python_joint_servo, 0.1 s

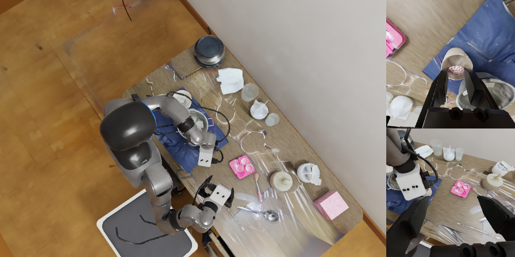R joints 13 -35 -69 -50 13 75 84, 163 -273 205, 75 32 -58, 37 -93 -3, 82. L joints -97 -7 -90 28 -9 42 -69, 214 -122 71, -2 -1 -100, -70 72 1, 26. Camera 81 -214 1182, 12 17 -98, 80 -60 0
right.servo_j([0.227, -0.613, -1.207, -0.864, 0.234, 1.315, 1.461])
right.gripper.move(0.082)
left.servo_j([-1.699, -0.128, -1.567, 0.490, -0.153, 0.736, -1.200])
left.gripper.move(0.026)

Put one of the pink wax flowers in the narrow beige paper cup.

left.servo_j([-1.684, -0.139, -1.584, 0.506, -0.144, 0.732, -1.185])
left.gripper.move(0.016)
